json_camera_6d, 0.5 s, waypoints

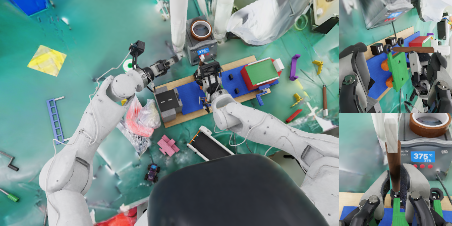R 130 -188 964, -36 -82 45, 93 -35 10, 12. L 0 -196 925, 67 -48 57, 56 -19 -81, 70. Camera 1044, 0 -22 -98
{"right": {"position": [0.130, -0.188, 0.964], "rotation": [-0.075, -0.453, -0.888, 0.930, -0.353, 0.102], "gripper": 0.012}, "left": {"position": [0.000, -0.196, 0.925], "rotation": [-0.491, -0.859, -0.145, 0.562, -0.185, -0.806], "gripper": 0.070}}

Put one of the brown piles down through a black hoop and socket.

{"right": {"position": [0.132, -0.183, 0.986], "rotation": [-0.075, -0.455, -0.887, 0.929, -0.355, 0.104], "gripper": 0.000}, "left": {"position": [0.000, -0.196, 0.925], "rotation": [-0.491, -0.859, -0.146, 0.563, -0.185, -0.806], "gripper": 0.070}}
